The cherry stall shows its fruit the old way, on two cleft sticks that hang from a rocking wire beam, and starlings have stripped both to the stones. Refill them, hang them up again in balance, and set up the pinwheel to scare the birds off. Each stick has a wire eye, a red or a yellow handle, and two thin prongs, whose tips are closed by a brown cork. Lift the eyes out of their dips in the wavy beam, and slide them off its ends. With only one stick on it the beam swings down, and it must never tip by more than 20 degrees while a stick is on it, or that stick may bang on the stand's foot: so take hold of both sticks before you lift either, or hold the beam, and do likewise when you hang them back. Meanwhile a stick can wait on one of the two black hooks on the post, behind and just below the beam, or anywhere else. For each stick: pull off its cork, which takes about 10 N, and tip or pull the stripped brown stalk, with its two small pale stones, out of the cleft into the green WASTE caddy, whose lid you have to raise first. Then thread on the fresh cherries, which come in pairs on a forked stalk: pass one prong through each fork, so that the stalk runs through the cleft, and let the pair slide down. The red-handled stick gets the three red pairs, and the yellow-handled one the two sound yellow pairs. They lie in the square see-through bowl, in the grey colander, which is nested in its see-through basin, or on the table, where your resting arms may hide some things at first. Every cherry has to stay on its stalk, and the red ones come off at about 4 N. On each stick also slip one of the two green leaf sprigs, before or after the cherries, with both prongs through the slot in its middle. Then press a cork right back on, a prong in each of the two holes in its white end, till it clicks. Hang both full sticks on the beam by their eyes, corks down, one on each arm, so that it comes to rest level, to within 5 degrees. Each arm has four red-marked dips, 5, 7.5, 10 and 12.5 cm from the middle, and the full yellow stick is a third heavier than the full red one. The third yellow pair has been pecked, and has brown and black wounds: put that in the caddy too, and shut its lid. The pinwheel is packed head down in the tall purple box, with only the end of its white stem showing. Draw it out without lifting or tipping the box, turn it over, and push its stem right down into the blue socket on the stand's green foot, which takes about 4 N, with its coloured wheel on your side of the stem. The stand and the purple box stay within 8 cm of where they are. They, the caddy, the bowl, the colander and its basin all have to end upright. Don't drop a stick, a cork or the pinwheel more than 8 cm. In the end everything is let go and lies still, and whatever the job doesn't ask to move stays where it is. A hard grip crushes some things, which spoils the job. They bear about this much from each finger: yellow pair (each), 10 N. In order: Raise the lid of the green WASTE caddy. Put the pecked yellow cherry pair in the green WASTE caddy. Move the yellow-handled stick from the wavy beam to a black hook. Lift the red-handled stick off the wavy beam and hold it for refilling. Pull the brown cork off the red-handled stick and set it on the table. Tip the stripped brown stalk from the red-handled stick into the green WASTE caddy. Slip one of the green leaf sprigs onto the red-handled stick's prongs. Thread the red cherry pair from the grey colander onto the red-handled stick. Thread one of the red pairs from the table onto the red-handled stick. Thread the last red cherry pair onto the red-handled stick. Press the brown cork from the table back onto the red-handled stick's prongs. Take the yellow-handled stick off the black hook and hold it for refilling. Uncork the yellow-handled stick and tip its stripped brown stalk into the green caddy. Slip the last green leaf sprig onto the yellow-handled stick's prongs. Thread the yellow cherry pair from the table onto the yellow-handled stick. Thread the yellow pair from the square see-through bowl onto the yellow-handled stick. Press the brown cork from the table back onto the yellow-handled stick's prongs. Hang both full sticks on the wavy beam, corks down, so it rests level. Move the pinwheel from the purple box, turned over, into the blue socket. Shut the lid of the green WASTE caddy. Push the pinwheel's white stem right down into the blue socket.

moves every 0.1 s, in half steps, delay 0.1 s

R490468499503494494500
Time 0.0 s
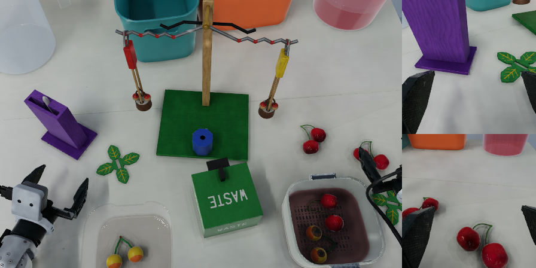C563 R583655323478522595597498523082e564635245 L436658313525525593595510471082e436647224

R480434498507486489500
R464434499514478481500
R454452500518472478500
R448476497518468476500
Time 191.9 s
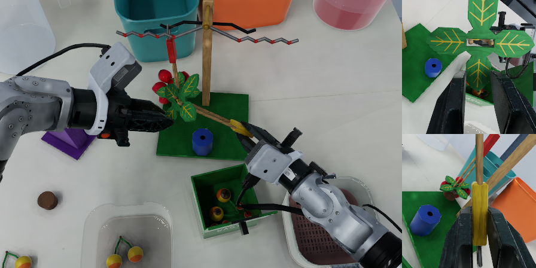C563 R515637322436513575556441558012e570618251 L490612316580557520546463420022e434595270

L514512501
L512510501
L508504501
L504500500
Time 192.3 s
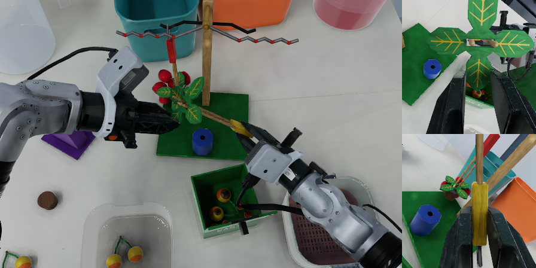C563 R515637322436513575556441558012e570618251 L491614316580557520546463419022e434596270

hold
hold
L502500500502500498523
L502500500502500498523
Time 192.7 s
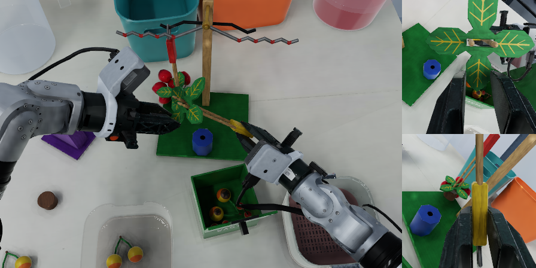C563 R515637322436513575556441558012e570618251 L492614316580556520546463419029e434596270

L502498498502502500515
hold
hold
L496504502
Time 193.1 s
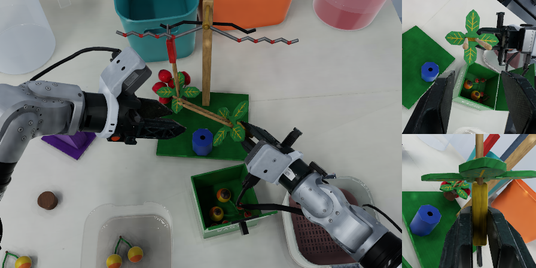C563 R515637322436513575556441558012e570618251 L492613315581555519545463418044e434596270

L498504502
L474484498
L452464494498498502500
L435450490
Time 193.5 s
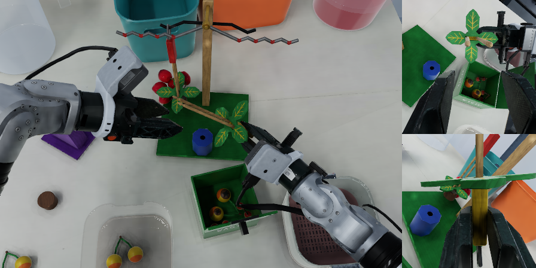C563 R515637322436513575556441558012e570618251 L488610315581556520545464418044e433594269

L455468492
L453504482493494511500
L449532469488492519500
L438542458488490523500
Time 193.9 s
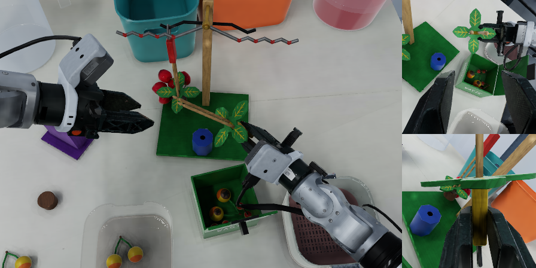C563 R515637322436513575556441558012e570618251 L478607313577560522551465421044e430590265

L459536466488496517500
R498502498498496502490 L459536464488496517500
R496502496498490502490 L453540462486494519500
R494504495496486502490 L440546456486490523500
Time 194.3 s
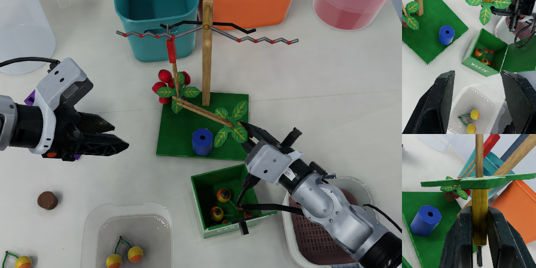C563 R515637322434513574555441559012e570618252 L469613307568570522558466426044e425590260

R494504497496488502490 L459538466488494517500
R494502497496488502490 L457538466488494517500
R492504495496488502490 L451542463486492519500e481490464
R492506495496486502490 L438548456484490523500e480490456
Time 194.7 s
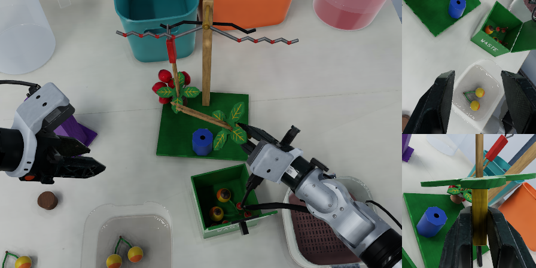C563 R514637322428514568550442564012e570619252 L461619301558579520565469431044e421590254

R494504495498488502490 L457540466486494517500
R496504496496488502490 L459542466486494517500
R494504495496488504490 L449544465488492519500
R492504495496486504490 L436550458486490523500
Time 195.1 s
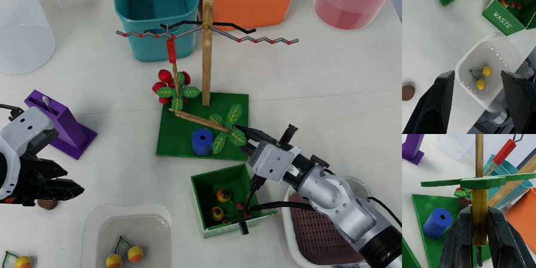C563 R513638321423514563546444569012e569620253 L452626295549585517571472436044e418589248

R494504497496490504490 L453540468488494517500
R496504498496488502490 L453538468488494519500
R494504495496486502490 L447542465488492521500
R492504495496486502490 L436548458486488523500
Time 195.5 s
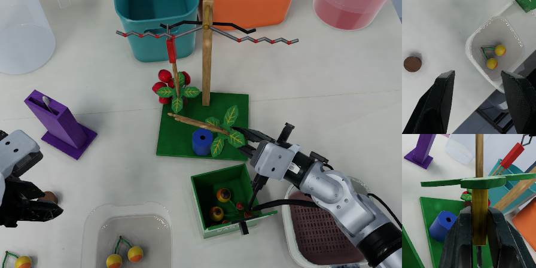C563 R512639320419514556541445573012e568621254 L443632289538591514577477440044e416589243

R494504495496490502490 L453538468488492517500
R494504495496490504490 L453536468488492517496
R494504495496488504490 L447540465488492521500
R494502495496484504490 L434548456486490525500
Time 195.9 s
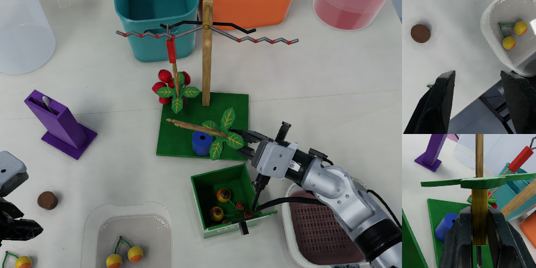C563 R511639319415515550536447577012e567622255 L434638282527596510582482446041e415590238

R496502498498488502490 L451538467488494519500
R496502496496488502490 L449538467488492519500
R494504495496488502490 L443540465488492521500
R494502495496486504490 L436544458488490523500
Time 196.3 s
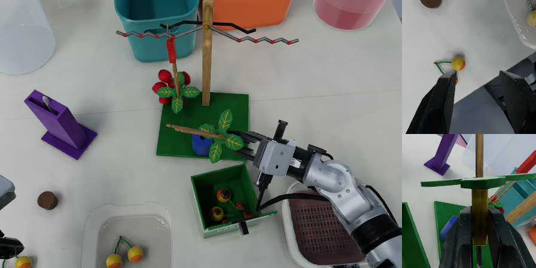C563 R510640318411515543530448580012e566623257 L425645276516599505586489451040e415590234

R494502495496490504490 L449536467490492519500
R496502498496492504490 L462536474491494513500
R496500498498492502490 L470536479493496511500
R496500498498492502490 L474536480493496509500
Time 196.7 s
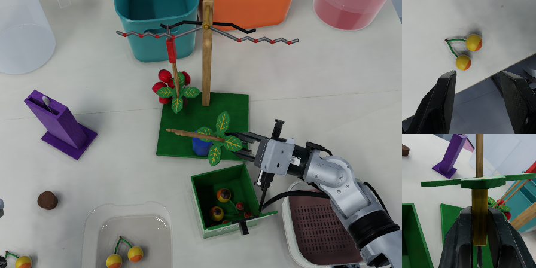C563 R509640318408515537526450583012e565624259 L418651272506600501589495454040e414590232

R498500498498492502490 L480530482493496507500
R496500498498494504490 L483526484494496503500
L485522487496496504500
R498500498498496502490 L487522487496496504500
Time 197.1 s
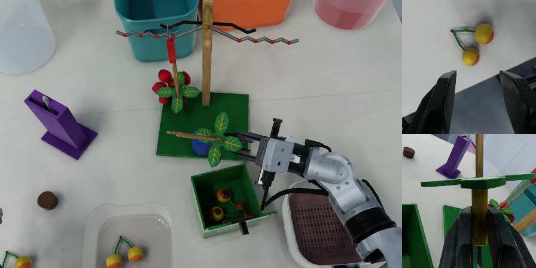C563 R509641318407514534523450584012e564625260 L415654270503600500589497455040e414591232

L487520487496496504500
R496498500498496502490 L487520487494496503500
R496498498 L489518487496496504500
R496498500 L491514489
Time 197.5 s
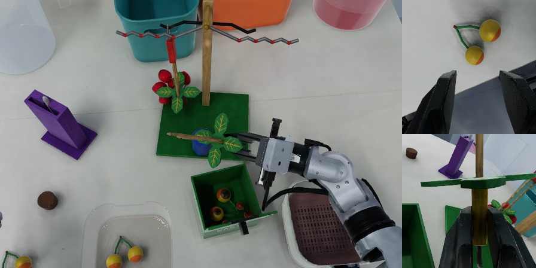C563 R509641317406514532522451584012e563625260 L414657270500600499590499456040e414591232

L495510489
L497506492
L497506492
L497506492
